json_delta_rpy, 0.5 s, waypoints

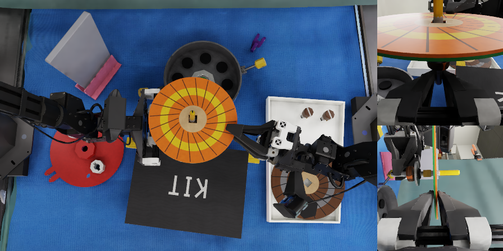R -21 -73 200, 28 96 4, 0 -4 100, 4. L -1 3 137, 1 -100 1, -100 -1 1, 7. Camera -141 -7 792, 21 2 -98, 1 -100 -2

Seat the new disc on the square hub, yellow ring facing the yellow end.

{"right": {"position": {"x": 0.2, "y": 0.2, "z": -11.3}, "rotation": {"roll": 0.1, "pitch": 0.1, "yaw": 0.0}, "grip": 0.00}, "left": {"position": {"x": -0.1, "y": 0.0, "z": 0.0}, "grip": 0.00}}
